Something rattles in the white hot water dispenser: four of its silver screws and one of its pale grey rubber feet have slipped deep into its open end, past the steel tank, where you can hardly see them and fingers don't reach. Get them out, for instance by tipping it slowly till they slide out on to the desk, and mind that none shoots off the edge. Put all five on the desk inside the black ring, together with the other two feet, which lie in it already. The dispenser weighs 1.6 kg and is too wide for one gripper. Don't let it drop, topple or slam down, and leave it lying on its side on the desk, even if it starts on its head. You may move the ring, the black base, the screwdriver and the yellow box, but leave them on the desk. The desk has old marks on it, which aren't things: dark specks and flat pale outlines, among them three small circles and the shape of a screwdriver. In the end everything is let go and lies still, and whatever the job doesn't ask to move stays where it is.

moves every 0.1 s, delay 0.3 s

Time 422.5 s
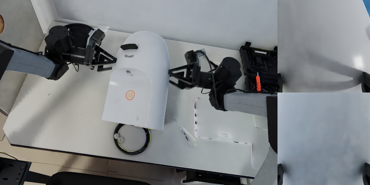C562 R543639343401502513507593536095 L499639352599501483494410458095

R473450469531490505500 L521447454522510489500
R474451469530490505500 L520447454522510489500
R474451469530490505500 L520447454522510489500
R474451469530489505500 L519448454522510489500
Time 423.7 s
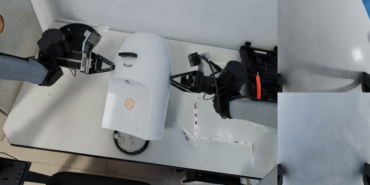C562 R542634335401503515510586550095 L498633344599501486493419442095

R476454467531488505500 L516452454521511489500
R476455467531488505500 L516453454521510489500
R477456466531488506500 L515454454521510489500
R477456466531488506500 L515455454522510490500
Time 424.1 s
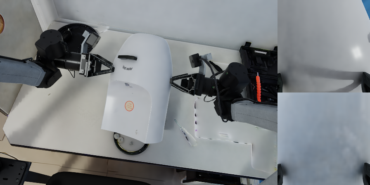C562 R542633333401503515511583554095 L498632342599501487493422438095

R477457464532488506500 L514456452522510490500
R478457463532488505500 L514457452523510490500
R478458463532489505500 L513458452523510490500
R478460463531489505500 L513460452522510490500
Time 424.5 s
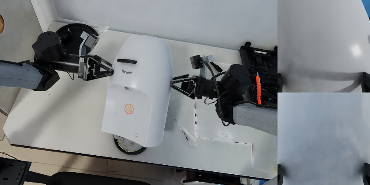C562 R541631331401503515511580559095 L498630339599501487493425435095

R478461464530489505500 L513462453521509490500
R479463465530489505500 L512464454520509490500
R479465466529489505500 L512466456519509491500
R479467467527489505500 L512468457518509491500
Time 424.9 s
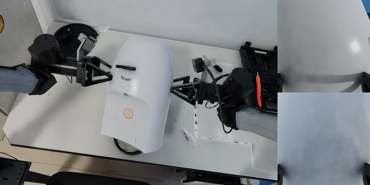C562 R541629326401503515512575566095 L497628334599501488492431428095

R480468469526489505500 L512470458517509492500
R480470469526489504500 L512472459516509492500
R480471470525490504500 L512474460516509493500
R480472470525490504500 L512475461515509493500
